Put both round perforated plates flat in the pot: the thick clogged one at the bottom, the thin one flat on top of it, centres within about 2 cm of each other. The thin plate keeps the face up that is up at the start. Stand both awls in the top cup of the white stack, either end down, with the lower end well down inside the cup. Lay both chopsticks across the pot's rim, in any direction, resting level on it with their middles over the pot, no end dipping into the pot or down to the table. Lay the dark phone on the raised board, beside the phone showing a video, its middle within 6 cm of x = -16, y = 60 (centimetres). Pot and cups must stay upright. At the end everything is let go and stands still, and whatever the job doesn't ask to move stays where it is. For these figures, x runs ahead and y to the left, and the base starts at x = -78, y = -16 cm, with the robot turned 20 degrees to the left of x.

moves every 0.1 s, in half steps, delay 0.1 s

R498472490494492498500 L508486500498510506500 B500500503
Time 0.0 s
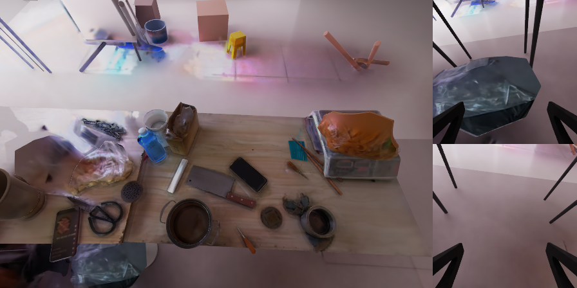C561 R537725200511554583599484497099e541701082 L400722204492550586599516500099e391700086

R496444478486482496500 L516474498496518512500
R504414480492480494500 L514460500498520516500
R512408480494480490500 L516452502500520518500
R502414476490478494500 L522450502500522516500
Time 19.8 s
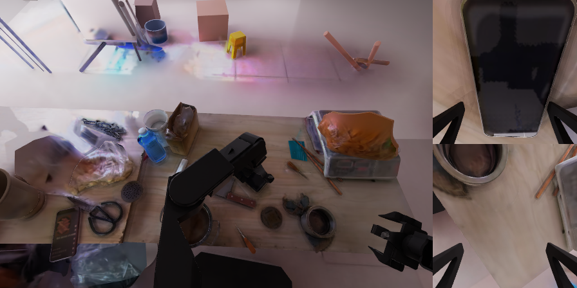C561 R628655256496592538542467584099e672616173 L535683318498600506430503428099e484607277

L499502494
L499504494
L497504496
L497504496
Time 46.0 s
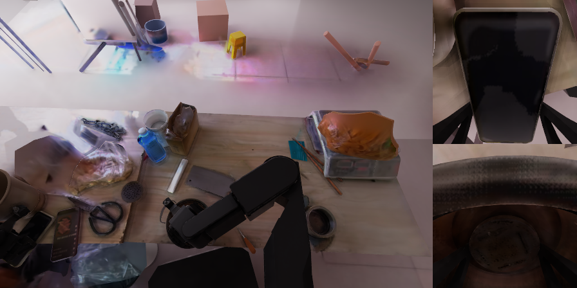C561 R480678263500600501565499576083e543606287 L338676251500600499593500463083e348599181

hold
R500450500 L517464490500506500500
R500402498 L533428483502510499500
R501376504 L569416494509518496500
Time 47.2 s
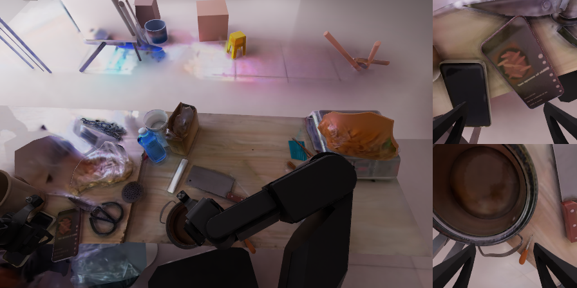C561 R497656262502600497569501573067e564588280 L362661258499600504593502462090e349595180

R576508485501508494494 L580510534499502498505e514480561
R574522485504512493492 L578510533497500497505e515478563
R572528485506514493495 L575508531496500501500
R565538485506512491493e532506485 L574506534498500500500
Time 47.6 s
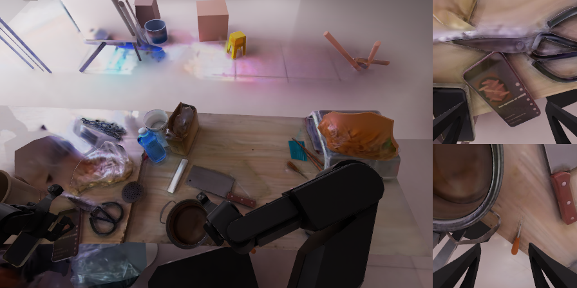C561 R510659261506600498574497567055e574588275 L374662266500600505595501467095e351592191

R566544483506514491500e527514490 L575510529498500500500
R563550478502514492494 L575512531498498500500
R560556471499512498500 L578514527496500499500
R545564468496506509500 L577510531496500499500
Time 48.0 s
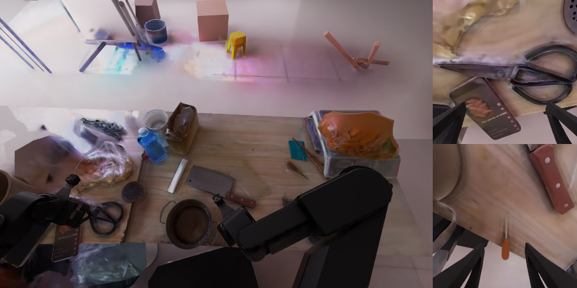C561 R520667261509600503581491558047e580592273 L385662274499600505596502473095e355590203

R532566462493498521500 L577510531497500497500
R524542469493498513500 L574512533499500498500
R522516479494502501500 L571514532498498500500
R500498490 L571516532496498499505e543492568
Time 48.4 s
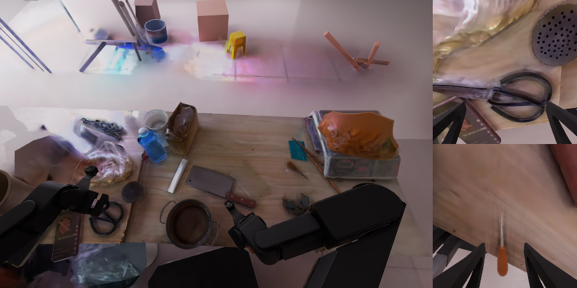C561 R526677257500600502583499556046e591601268 L398663281500600506597502477095e360590215

R500498492 L568518533496498499505e547492569
R500498492 L552520531495498503500
R500498492e495486503 L543522525493498502500
R500498492e493486502 L535524519494498501500
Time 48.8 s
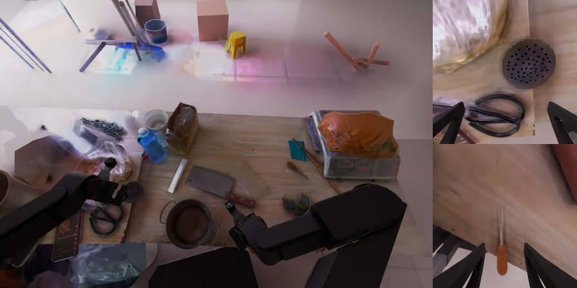C561 R526678257500600502583499556046e591601268 L410665288500600505598501479099e368588227

R501494496 L522518509
R499494504 L519514507
R500496502 L521512507
L527514508496500499500
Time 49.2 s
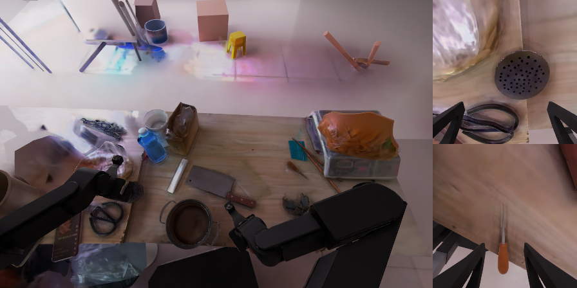C561 R526678256500600501582499557046e590600268 L414667291499600503598501480099e372589231

L525512506
L519510507
L518510504e519496517
L519510505496500499500e520494519
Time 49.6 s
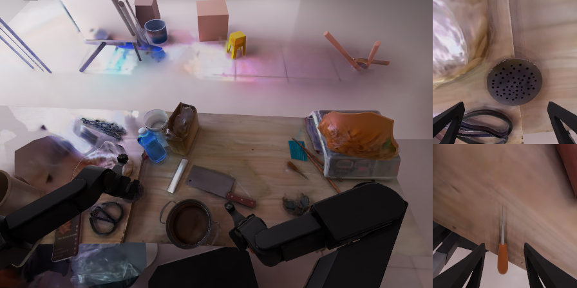C561 R526677256500600501582499557046e590600268 L417668293500600503598500481099e374590234

L516510504
L507504504
L502504500
L500504498
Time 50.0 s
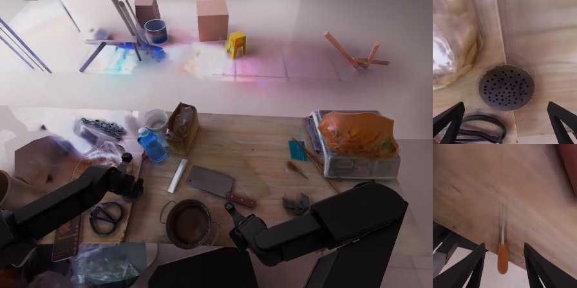C561 R526677256500600501582499557046e590600268 L420669294500600502598500481099e376590237

L501504496
L501504496
L501504496
L501504496
L502502499
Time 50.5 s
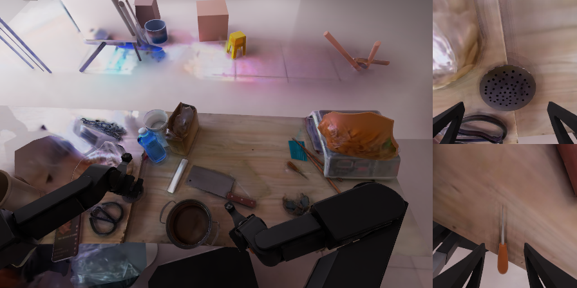C561 R526677256500600501582499557046e590600268 L419670294500600502598500481099e376590237

hold
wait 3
L500504500
L500510500
L502512499
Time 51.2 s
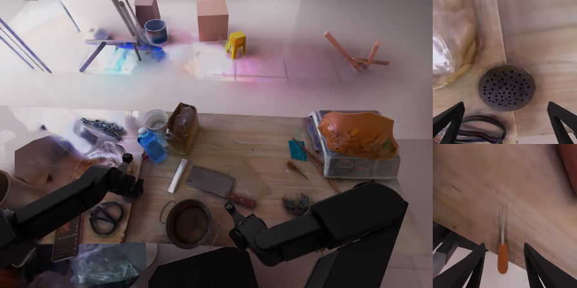C561 R526677256500600501582499557046e590600268 L420670294500600501598500481099e377590237

L502516499
L503522497
L501524496
L499524496
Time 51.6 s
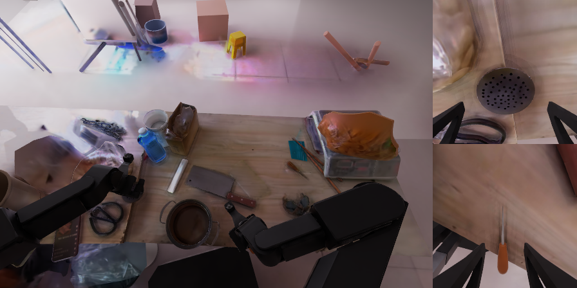C561 R526677256500600501582499557046e590600268 L420671294500600502598500481099e377590237

L500522498
L500522498
L500524498
L499524498
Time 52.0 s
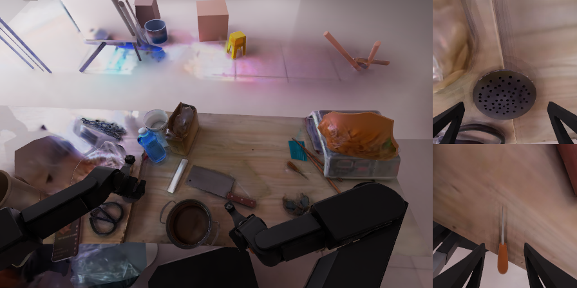C561 R526677256500600501582499557046e590600268 L420674293500600502598500481099e377592238

L498520500
L499518498
L498518500
L498520500
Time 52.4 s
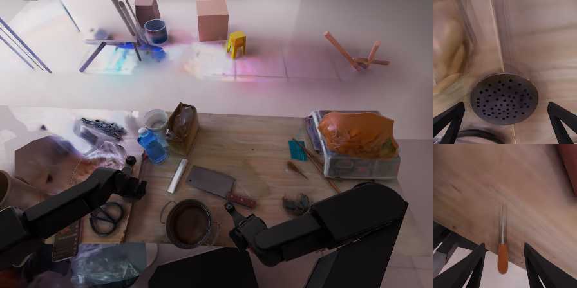C561 R526677256500600501582499557046e590600268 L420676293501600501598500481099e377593239

L498520500
L499520498
L499520498e496524501
L499520498e496524501
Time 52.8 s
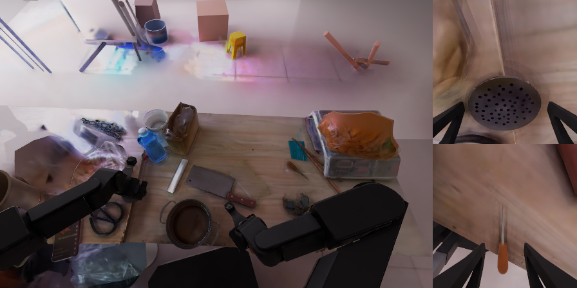C561 R526677256500600501582499557046e590600268 L420678294500600502598501481099e377594239

L500500500500500500500
L500500500
hold
hold
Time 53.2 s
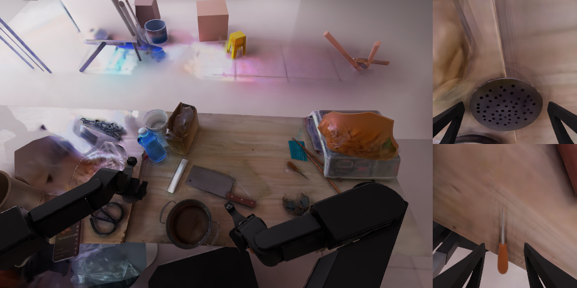C561 R526677256500600501582499557046e590600268 L420678294499600502598501481099e377596239

L500500502502500500461
L500500502502500500461
L500502498500500500474
L500502498500500500478
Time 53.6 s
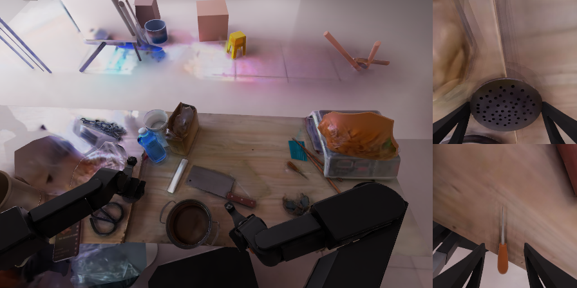C561 R526677256500600501582499557046e590600268 L420678294499600502598502481084e377595239

L500502498500500500478
L500502498500500500478
L514466491499502498490
L528430486499504498490
L552420480502510499490
L566426483508512500490
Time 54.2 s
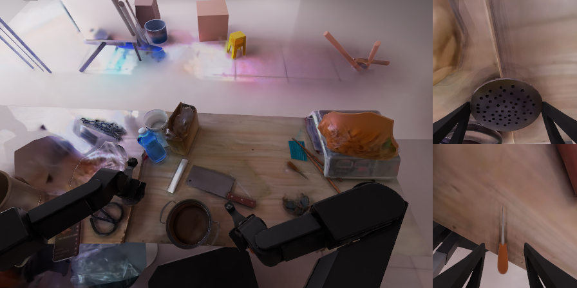C561 R526677256500600501582499557046e590600268 L422674291498600500598501481084e378594239

L577450471502516499490
L579462463500518498490
L573456468502516499490
L571454472504514499490
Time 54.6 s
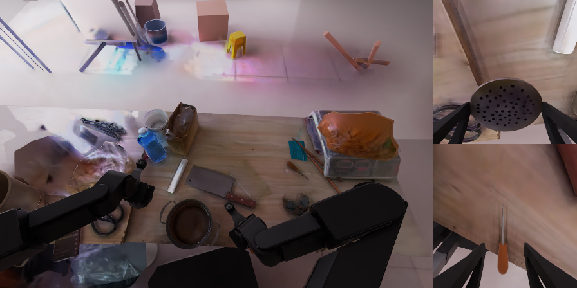C561 R526677256500600501582499557046e590600268 L434667286499600501597501474084e381589240

L575458471504516499490
L576462465502516499490
L572466466502516499490
L574470466502516500490
